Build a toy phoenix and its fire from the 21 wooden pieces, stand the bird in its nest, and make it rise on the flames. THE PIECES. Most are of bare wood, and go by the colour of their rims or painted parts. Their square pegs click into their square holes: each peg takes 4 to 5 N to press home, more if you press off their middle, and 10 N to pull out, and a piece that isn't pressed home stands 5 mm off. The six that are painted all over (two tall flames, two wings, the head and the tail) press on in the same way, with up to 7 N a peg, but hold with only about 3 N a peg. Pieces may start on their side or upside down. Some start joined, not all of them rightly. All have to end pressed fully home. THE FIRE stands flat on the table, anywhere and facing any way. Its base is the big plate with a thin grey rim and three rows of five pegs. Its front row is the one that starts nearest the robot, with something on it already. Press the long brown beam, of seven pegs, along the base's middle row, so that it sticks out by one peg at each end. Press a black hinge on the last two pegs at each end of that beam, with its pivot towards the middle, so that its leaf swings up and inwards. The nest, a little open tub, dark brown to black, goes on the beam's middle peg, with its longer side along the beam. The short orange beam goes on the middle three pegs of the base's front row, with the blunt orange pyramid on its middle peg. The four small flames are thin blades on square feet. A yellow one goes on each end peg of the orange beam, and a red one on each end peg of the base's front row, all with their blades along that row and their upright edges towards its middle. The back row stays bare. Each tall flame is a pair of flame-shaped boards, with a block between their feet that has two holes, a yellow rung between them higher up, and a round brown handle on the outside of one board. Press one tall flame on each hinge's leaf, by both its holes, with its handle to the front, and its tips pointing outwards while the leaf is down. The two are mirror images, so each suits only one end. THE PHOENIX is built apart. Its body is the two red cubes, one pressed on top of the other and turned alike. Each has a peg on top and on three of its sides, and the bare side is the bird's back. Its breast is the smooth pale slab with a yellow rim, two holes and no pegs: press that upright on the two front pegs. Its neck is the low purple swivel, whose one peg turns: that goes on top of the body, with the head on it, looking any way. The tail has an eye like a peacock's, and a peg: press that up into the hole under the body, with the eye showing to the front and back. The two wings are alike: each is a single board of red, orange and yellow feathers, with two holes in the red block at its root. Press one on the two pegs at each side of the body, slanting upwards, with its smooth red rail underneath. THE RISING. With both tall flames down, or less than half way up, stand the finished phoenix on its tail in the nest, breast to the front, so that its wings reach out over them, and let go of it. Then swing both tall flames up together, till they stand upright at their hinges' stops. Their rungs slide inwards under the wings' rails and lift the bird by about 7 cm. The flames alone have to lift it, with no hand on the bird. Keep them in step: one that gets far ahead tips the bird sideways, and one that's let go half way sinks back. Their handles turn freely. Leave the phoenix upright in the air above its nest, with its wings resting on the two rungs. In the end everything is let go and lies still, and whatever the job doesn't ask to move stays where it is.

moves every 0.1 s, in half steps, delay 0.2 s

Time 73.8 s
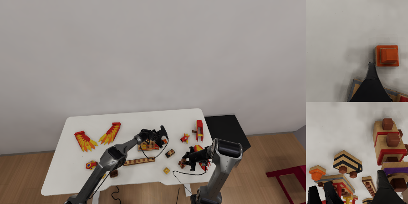C551 R547750320447585507488501401031 L515762362546586520537501407048

L502488496
L502488498
L502488498
L502490498
L502492500
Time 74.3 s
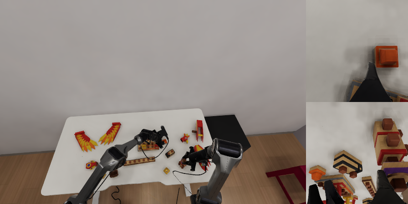C551 R547750320447585507488501401031 L515762362546587519536501407048

L502492500
L502492502
L502492502
L502494502
hold
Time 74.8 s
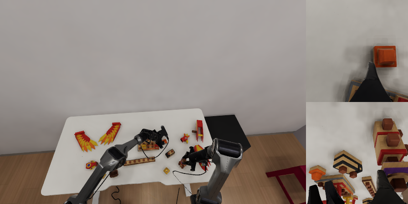C551 R547750320447585507488501401031 L516761362546587518536500407048

hold
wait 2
R498502500 L508516503
R496502498 L513528507500498500500
R496502498 L512532505
R496502500 L508542499
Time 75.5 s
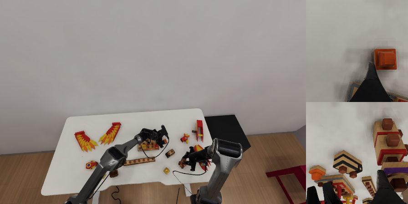C551 R547750320447585507488501401031 L517760363548586520537501407048

L508542499
L508538501
L504530498
L502528498
L502528498
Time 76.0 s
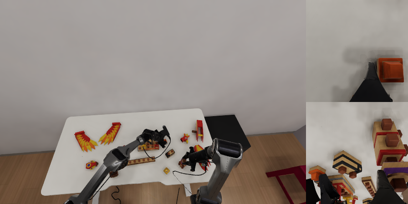C551 R547750320447585507488501401031 L520765364548586519537500407048

L502528498
R500504498 L498524498
R500506496 L496520496
R500508496 L496516496
R500508498 L496516496
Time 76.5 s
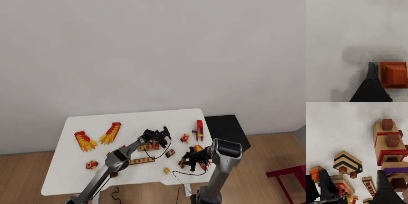C551 R547750320447585507488501401031 L521767364547586519537500407048

R500506500 L496516498
R502504500 L496514498
L498508498
hold
hold
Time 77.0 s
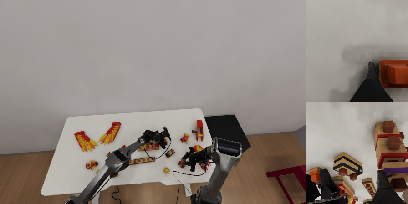C551 R547751320447585507488501401031 L520769364546587519537500407048

hold
R506514500498500496490 L500500500500500500460
R510526499497500492490 L500500500500500500460
R516528495497500490490 L500500500500500500467
R525530492497498486490 L500500500500500500470
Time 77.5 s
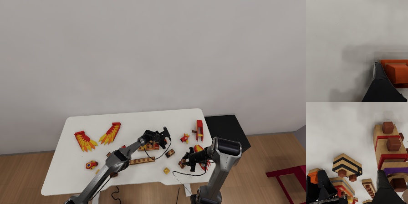C551 R547752320447585507488500401031 L520769364546587519537501407031

R529528492497498484490 L500500500500500500470
R535532489498498480490 L500500500500500500470
R535532491498498480490
R535532493497498482490
R535532493497498482490
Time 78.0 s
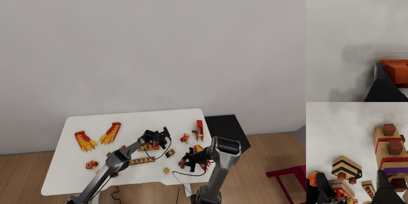C551 R547753320448585507488500401031 L520769364546587519537501407031

R535530493497498482490
R527524494497498486490
R518520497499498488490
R514516499499498490490
R512514499498498494490
R508510501500498496490
R508510499
R502506498498500498490
R498502500500500500490
hold
R502504500
R502504500
R502504502
R502504502
R502504502
R502504500
R502504500
R502504500
R500502500500500500518 L498478500
R498502502500500500518 L496456498
R496500502500500500515 L492430497500502498490
R496496502 L490412499502504496490
R496496500 L490420499504504496490
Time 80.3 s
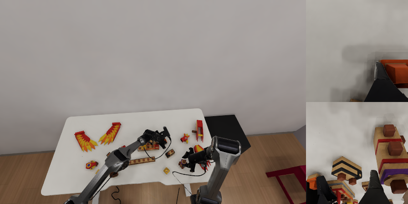C551 R547753320448585507488500401047 L520765364546587518537500407031

R504482500 L478424496504508496490
R512470499 L465428491504512496490
R518458497 L457424491506516496490
R521448494506498500500 L443432487508520497490
R522442496510498497500 L431444482508522497490
